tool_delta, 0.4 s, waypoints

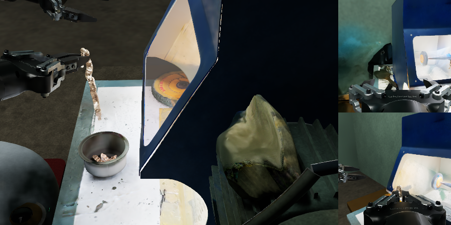R -132 309 565, 58 21 79, 80 0 -59, 7. L -130 326 799, 96 24 -10, -11 1 -99, 103. Camera 546, 0 59 81, 100 0 0

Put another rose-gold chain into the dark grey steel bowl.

R500500500500500500493
